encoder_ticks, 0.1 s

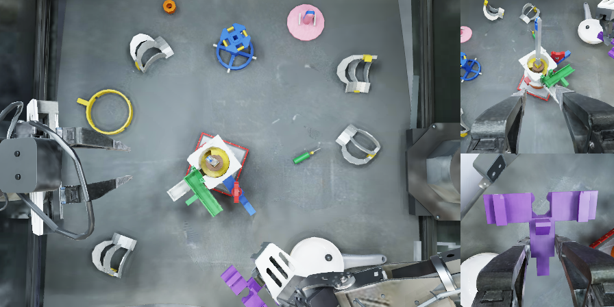R joints 25 5 18 -1 38 -15, -190 -53 133, -18 41 -89, 76 64 14, 26. L joints -3 -39 40 11 38 -14, 6 150 289, 6 -78 -62, -100 -8 1, 30. Camera -4 6 721, 6 0 -100, 0 -100 0
2327,2102,2258,2032,2484,1873,26,2011,1599,2500,2174,2485,1885,30

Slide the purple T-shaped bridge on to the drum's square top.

2366,1910,2419,1997,2370,1834,0,2013,1685,2476,2233,2302,1964,29
